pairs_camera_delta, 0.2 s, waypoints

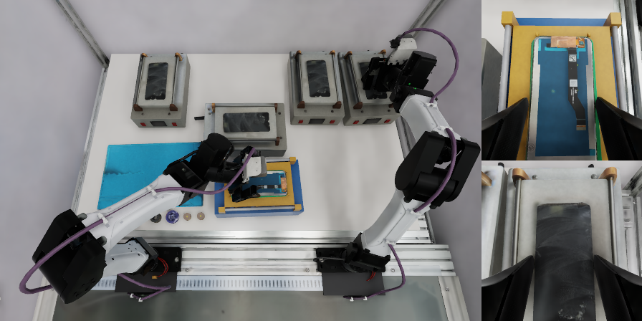R 455 -284 868, -3 -64 76, 100 -5 -1, 68. L 45 60 735, 88 15 45, 3 93 -37, 75. Camera 844, 0 -34 -94

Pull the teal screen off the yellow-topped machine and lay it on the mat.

R: position x=+0 y=-13 z=-30 rotation rx=+2.1 ry=-0.2 rz=-0.6 grip=-6 | L: position x=+4 y=-5 z=-13 rotation rx=+0.0 ry=+0.8 rz=-0.6 grip=-16
